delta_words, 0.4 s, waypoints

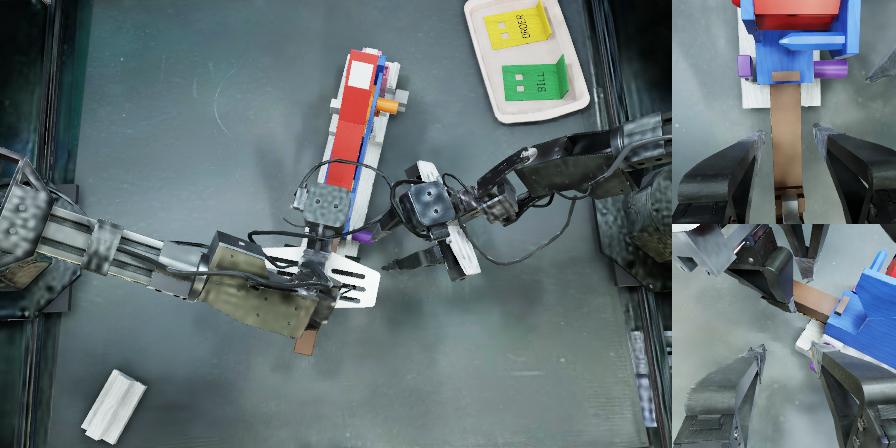R 57 785 159, -76 57 -30, -35 3 94, 31. L -19 805 146, 12 91 40, 98 -4 -20, 35. Camera 874, -1 97 24, 100 1 0

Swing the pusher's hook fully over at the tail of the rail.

R right 0 close 1 L left 23 down 8 near 85 tipaway 30 cw 1 tipright 5 open 1
